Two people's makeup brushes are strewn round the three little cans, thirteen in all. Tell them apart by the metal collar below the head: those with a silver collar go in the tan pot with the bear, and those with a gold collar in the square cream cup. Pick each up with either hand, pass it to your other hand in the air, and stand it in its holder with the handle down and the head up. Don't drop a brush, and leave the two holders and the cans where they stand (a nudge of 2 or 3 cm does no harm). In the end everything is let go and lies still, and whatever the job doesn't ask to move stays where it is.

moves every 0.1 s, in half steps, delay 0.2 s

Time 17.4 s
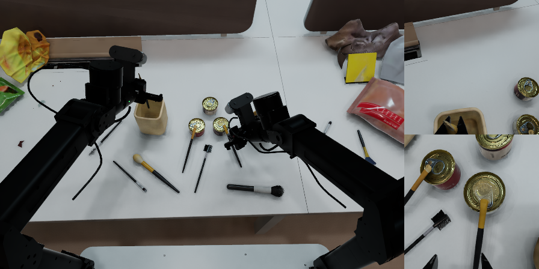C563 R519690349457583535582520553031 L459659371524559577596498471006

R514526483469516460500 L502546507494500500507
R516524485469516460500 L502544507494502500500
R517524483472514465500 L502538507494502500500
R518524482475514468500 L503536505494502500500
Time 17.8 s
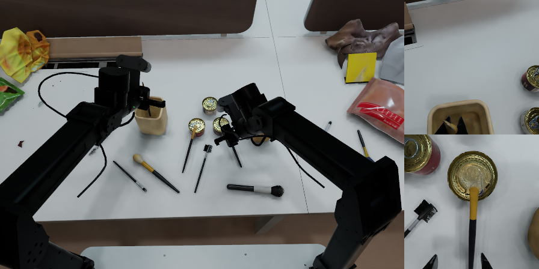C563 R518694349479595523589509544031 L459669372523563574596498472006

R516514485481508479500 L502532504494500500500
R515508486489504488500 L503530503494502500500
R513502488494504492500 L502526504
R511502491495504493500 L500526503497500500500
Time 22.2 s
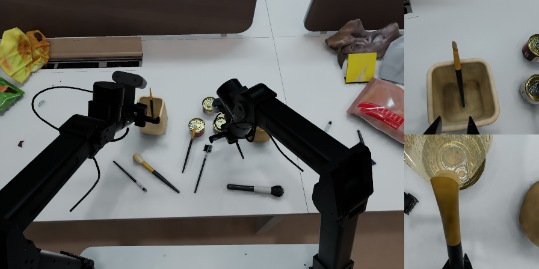C563 R520696348493599514592501539006 L455673362523570568596496471020

hold
hold
hold
R486492504505490510494 L524498494501512490521
R471480509510478519494 L550496488504524480521
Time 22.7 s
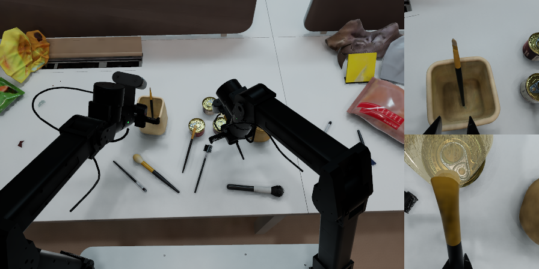C563 R520696348494599514592500539006 L455674362523570567596496471020

R460470513513470527494 L570494483507534474512
R459464515516468530494 L574488484508536472500
R463470513516468530494 L574484484509538471500
R464472511516468530494 L575486483509538471500
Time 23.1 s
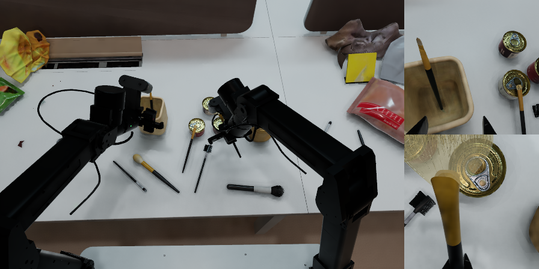C563 R516693349480597517585508551006 L464675359542565563589485456040

R466472513516466530494 L574490482506538471500
R467470514518466531494 L574490482506538471500
R470472511518466531494 L568488482508538472500
R471472509518466531494 L565490482509538471500
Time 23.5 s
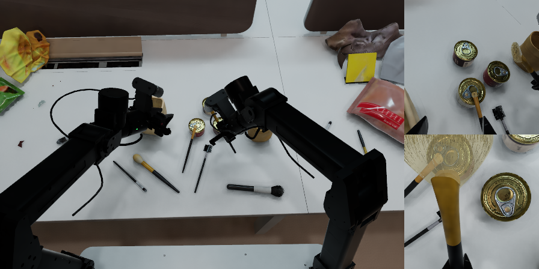C563 R511691350464591519574516565006 L475674357563555555576474440040

R471472509518466531494 L559490487509538471500
R472470508518466531494 L554490489508538470500
R474472506520466533494 L548490491506538471500
R476472506520466533494 L544488495508536470500
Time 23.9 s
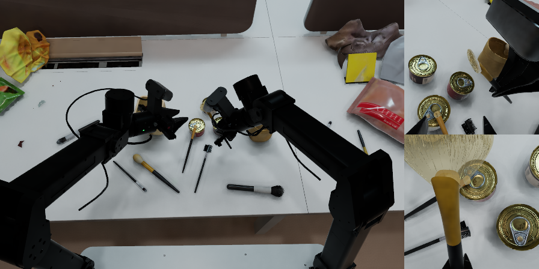C563 R507688351444581517555521581006 L487674354583539539553464423040

R478472505520466533494 L539488497508534472500
R478474505520466533494 L534488497507532474500
R479480503516470527494 L531488498504522483500
R482482503513474522494 L528492498503512490500
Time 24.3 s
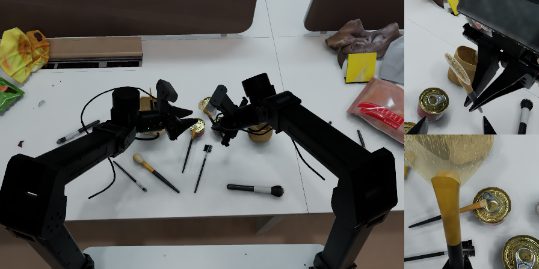C563 R504685352428568513535520591006 L494675355595524522530460414040

R486484501510484516494 L527492499503506497500
R490484502507492511494 L524494500
R493486502503496508494 L516496500
R496488499502496507494 L513500500498500499491
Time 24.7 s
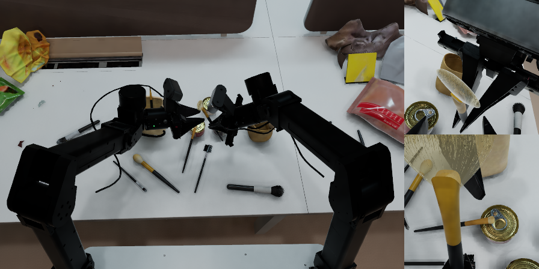C563 R502685353422562508525519595006 L498674355596520518525460412040

R496488499503496505494 L514500502500500497491
R496488502503496505494 L514496502500500497494
R496490502 L514496502
R497492500 L514494502
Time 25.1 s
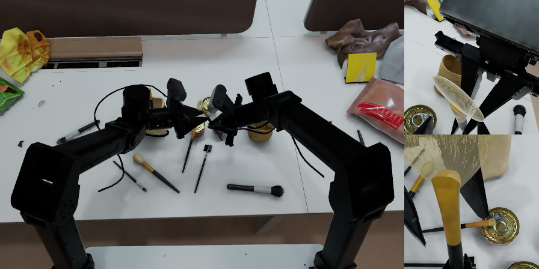C563 R502684352421561508524519595006 L500675355596520518525460412032

L511496502501502498468
L507496501501502498468
L503494500501502498482
L500498506500498500494
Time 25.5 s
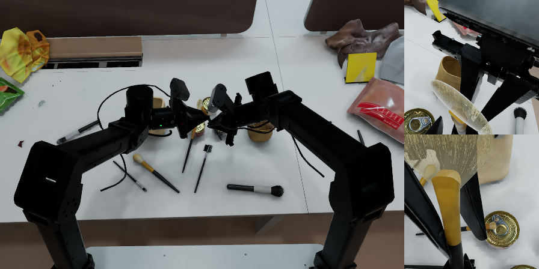C563 R501683353421560508523518596006 L502675355597520517524459412012

L500498506500498500494
L500498506500498500494
L499498504
L499498504
L500498503
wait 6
R498500499499500502519
R498500499499500502519
R520488496500500500514
R548478496 L501500496
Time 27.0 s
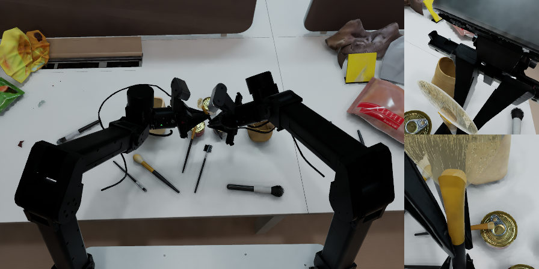C563 R501683352420560507523518596022 L502674356596520519525459412007

R566476493495506493508 L485482503502490507494
R572486493493512489508 L465464510501478514494
R575502493492516485505 L457450508501474517494
R579512497494518482500 L458454506500474518494
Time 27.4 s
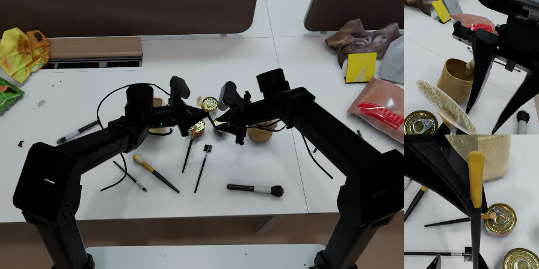C563 R509678350421560507524521595030 L499671358594523526533461414007

R579524497493518481500 L458458506497472519494
R579528497493518478500 L457456508497472519494
R580530495493518478500 L455454509499472520494
R582530494494518479500 L455458509499472520494
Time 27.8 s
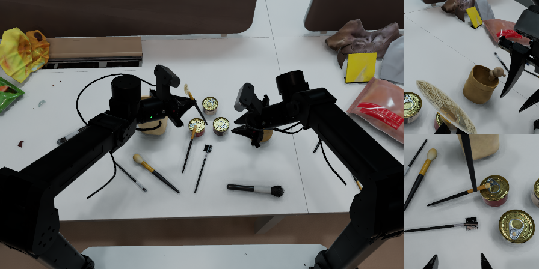C563 R520678347425565510532523592031 L492663360585532542552467421007

R582530494493518481500 L454462508497472519494
R582528494493518481500 L452462509498472517494
R580528492493518478500 L448468511497472519494
R582530491493518478500 L444472513497472519494
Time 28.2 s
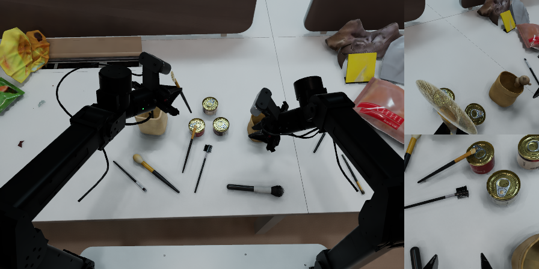C563 R534681344432572513543525587031 L482653364568543560572476435007

R582530491491518479500 L440482515497472519494
R583530489491518479500 L439490516500472518494
R581528488491516479500 L438502518500472518494
R583528487490516478500 L438508518500472518494
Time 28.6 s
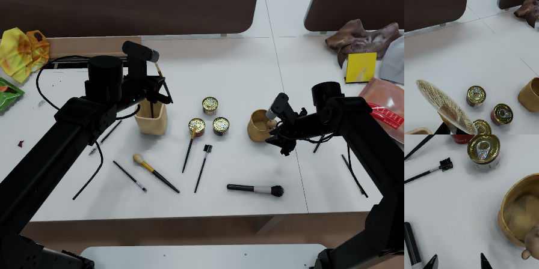C563 R546684342439578515553526581031 L470648368548550572586486452007

R583528487490516478500 L443520517498474517494
R584528485490516478500 L449528517498474517494
R584528485490516478500 L472548511494486513494
R582528484490516478500 L492568509489496509494
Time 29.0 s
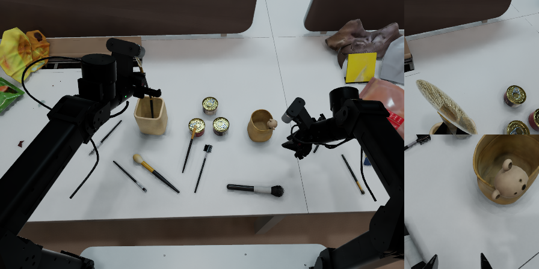C563 R558687339447583516562525575031 L458650372527553580595498470007

R584528482490516478500 L506572505488504505494
R584528482488516480500 L509566505489504504494
R584528482488516480500 L510556503492504503494
R584528479488514480500 L510552503492504503494
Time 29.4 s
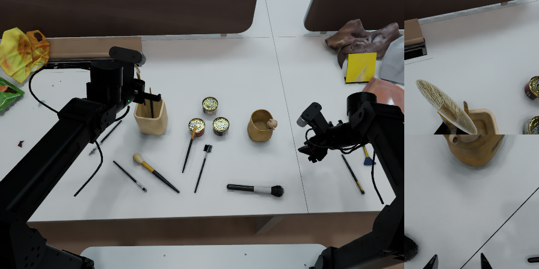C563 R569690337454587517569523568031 L457661374522559577596501473007

R584528479487514478500 L511548502492504503507
R583530477486516480500 L513546500492504503500
R579528478486516480500 L511542499493504502500
R578526480486516480500 L510538498493504502500
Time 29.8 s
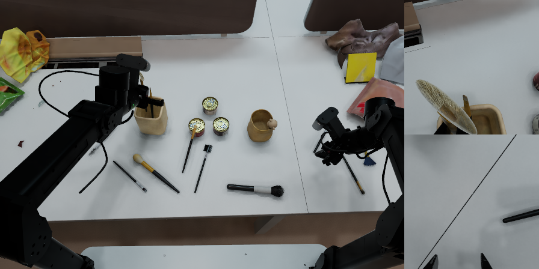C563 R583693334464592516578520560031 L457671375519564574596503473007

R569524480486514480500 L510534498493504502500
R567522481486516480500 L511532499493504502500
R562520482486516480500 L511530499494504500500
R560520483486516480500 L510528498494504500500
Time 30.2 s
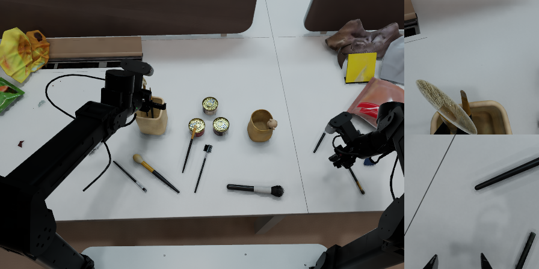C563 R593695332472595514583517552031 L457677375518567572596504473007

R556518484486518480500 L510524498494504500500
R553518485486518480500 L510524498494504500500
R551516486486518480500 L510522495497504500500
R549516486486518480500 L511520496497504500500
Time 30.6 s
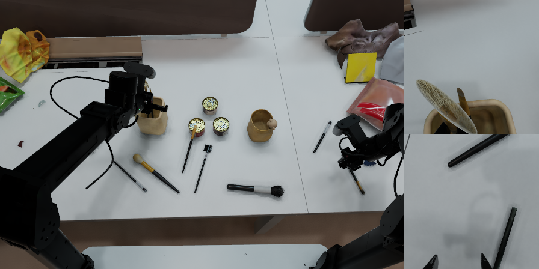C563 R600697330480598510589513544031 L457681376517569570596504473007

R546514487487518481500 L511514496497506500500
R543512487487518481500 L510510495496506499500
R536510489490514484500 L510504495
R533510489489514485500 L507504495
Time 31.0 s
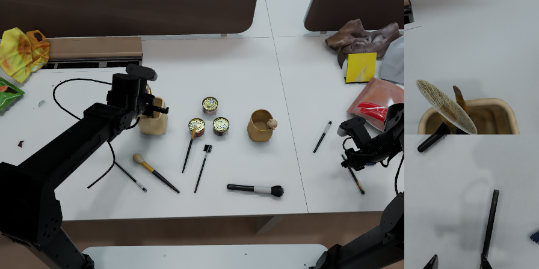C563 R604698329487599507592509537031 L457683376516570570596505473007

R534510487487514484500 L508504494
R532510488487512484500 L508506494
R532510488489510485500 L507504495
R532510488489510485500 L505502497
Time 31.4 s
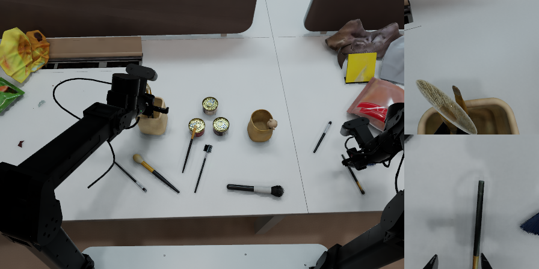C563 R607699328493600504595506531031 L458683376517570569596504472007

R528508489490510487500
R525506490493508489500
R521506491494504492500
R519506490494504492500
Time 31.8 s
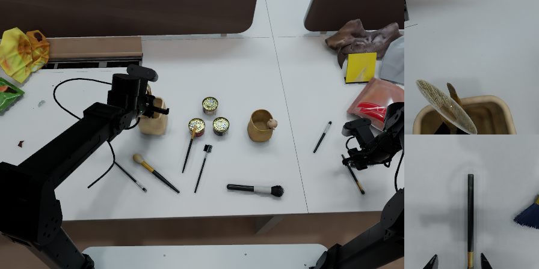C563 R608699328496600502596503527031 L458683375518571568596504471007

R519506490494504492500
R519506490494504492500
R515504492495502493500
R508502497
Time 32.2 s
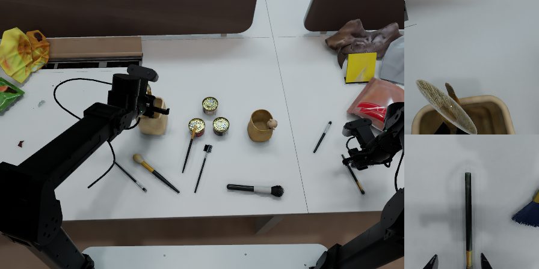C563 R610700327498600500597502526031 L458683375518571568596503471007

R504502498
hold
hold
hold
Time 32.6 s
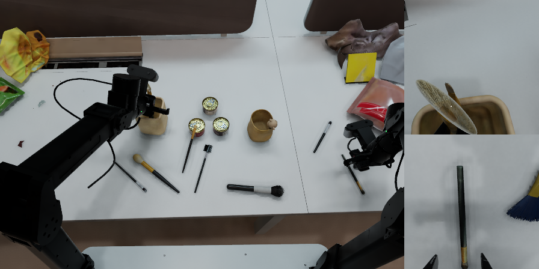C563 R611700327500600499597500526031 L458683375518571568596503471007

hold
R502524501 L500500500500500500514
R503546500 L499500502500500500513
R501560498 L499500502500500500509
R503558503
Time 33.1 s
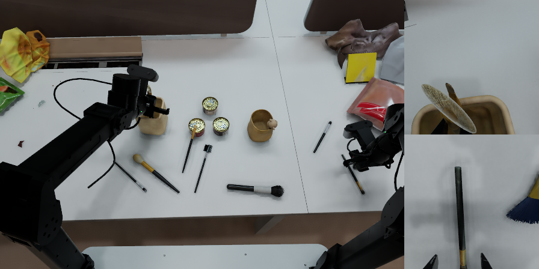C563 R611704326500600499597501526031 L458683375518571568596503471018

R502544504
R500530506
R502512504
R502510504
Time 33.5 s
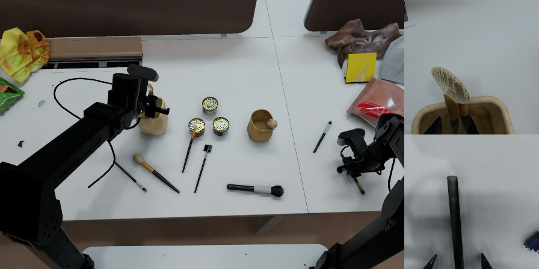C563 R611712326500600499597501525031 L458683375518570568596503471019

R500510503502500501469
R500510503502500501469
R494510500500500503481
R490510497499500504495
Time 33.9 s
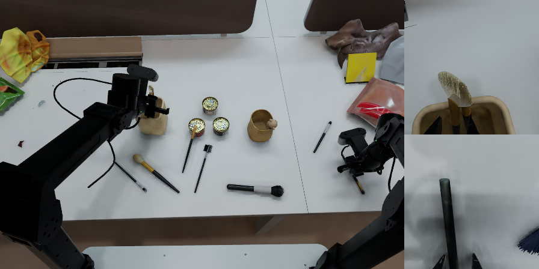C563 R612712327502600500597498525006 L458683375518571568596503471019

R491510498499500504495
R491510498499500504495
R491496498 L497490485
R491482498 L492478469
R491442495 L484454439
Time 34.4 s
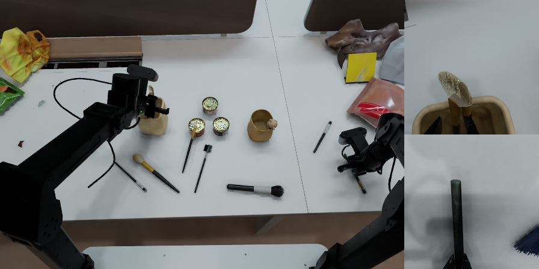C563 R612712327502600501597498525006 L458683375518571568596503471019

R494404498 L481436418
R497422500 L487456441
R495466496 L494486476
R494494495 L497510492
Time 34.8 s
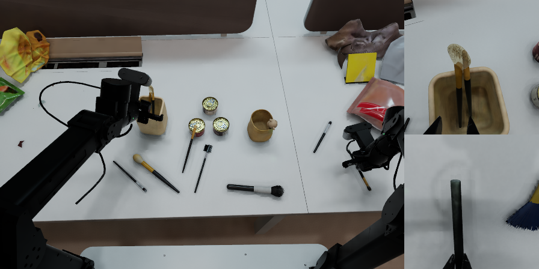C563 R612702327500600500597500525006 L456674365519570569595503470019

R496496499 L498508496
R497496500 L500506497
R497496500 L498502499
R497496500
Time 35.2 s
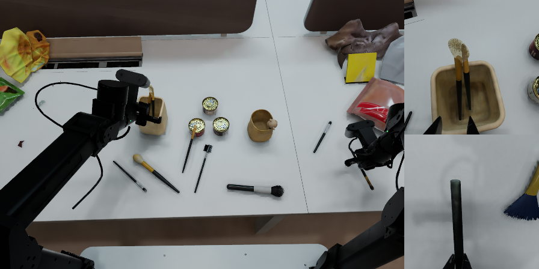C563 R611700327500600499597500525006 L455673363519570569595503470019

R499496502
hold
hold
hold
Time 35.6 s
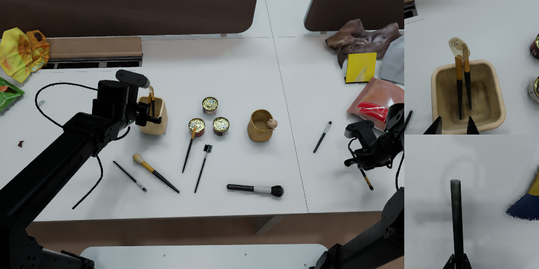C563 R611700327499600499597501525006 L455674363519570569595504470019

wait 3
R476494506496510502495 L522500490502496491521
R453488512490522505495 L545498481503492484521
R439486513488528508495 L561492478504490480512
R437488509485532508495 L561486481505486478500
R437490506484534510495 L557488480505486478500
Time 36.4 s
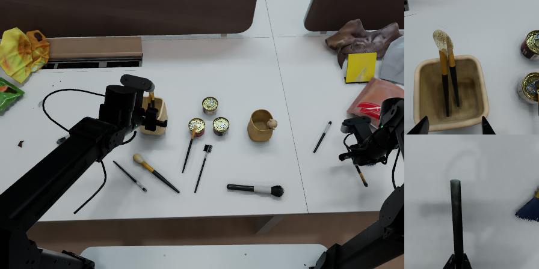C563 R604697329497600497599503516006 L462674360521569569596497473040

R437488509484534510495 L557490480505486478500
R437488509485534508495 L555490482505486478500
R437488509485534508495 L557490480505486478500
R437488509485534508495 L555490482504486477500
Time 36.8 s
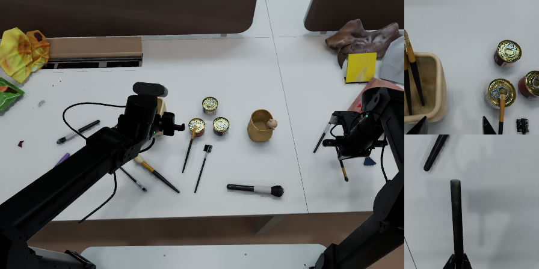C563 R592694332491599490600509496006 L474674355524565572597487480040

R438490510484534510495 L557490480504486477500
R438488510485532508495 L555492482504486477500
R437488509485532508495 L557494480505486478500
R437488509482532508495 L555494482505486478500
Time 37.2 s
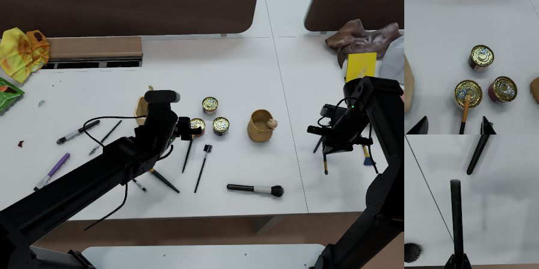C563 R582692335484598486597513479006 L483672351526561575596476486040

R436488511482534508495 L557494483504486477500
R438488510482534508495 L555494482504486477500
R437486509485532508495 L558492481504486477500
R438488510485532508495 L557486483505486478500
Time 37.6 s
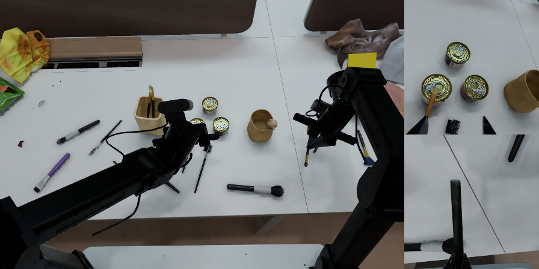C563 R570689338476595482590515459006 L495673346528556578593465492040

R438488510484532507495 L557486483504486477500
R443490512484532507495 L557488483504486477500
R447490510482532508495 L557490483504486477500
R452492509484532510495 L555490482505486478500
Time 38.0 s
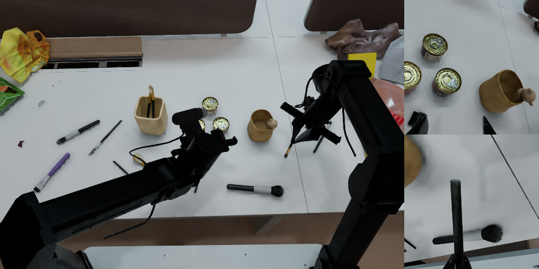C563 R558685340467592480580516442006 L506672342529551581588453498040

R454492508485532508495 L554490483505486478500
R459494507485532508495 L550488485504484477500
R461494509485532508495 L546490487504484477500
R467496508485532508495 L541492493504486477500
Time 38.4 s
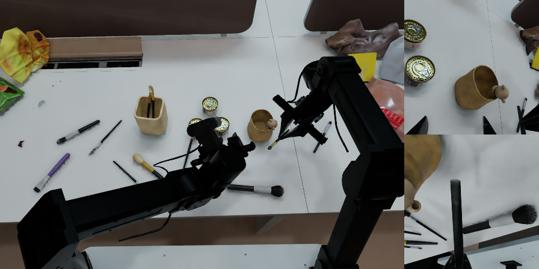C563 R548683342457588480565514425006 L518672337529545584581441503040

R468496510485532508495 L540494500504486477500
R471498509485532508495 L533496510505486478500
R472498508485532508495 L528500519505486478500
R476498506485532508495 L519502524504488480500
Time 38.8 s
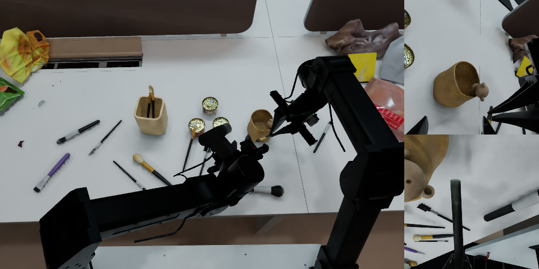C563 R543681344449584482548510413006 L526672336528540587572431508040

R476496506487532510495 L513500527503490481500
R479494506488530508495 L507498529503492487500
R479494506488530508495 L505500528502496494500
R482496506489526507495 L505502525
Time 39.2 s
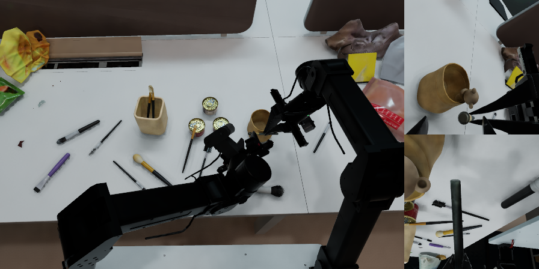C563 R539681345442580485530504405006 L529673340527536589565424511040

R485496505492520506495 L507500522
R489498504496512505495 L507500514
R494498500497506503495 L505500512503500500490
L505500515503500500490
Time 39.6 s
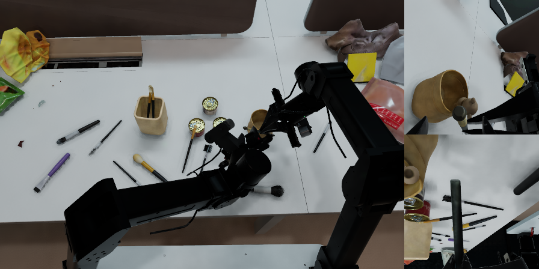C563 R536680346438578489518500402006 L529674344526536590564424512040

L504498514502500501494
L505498512
L505500512
L504502511502502501469
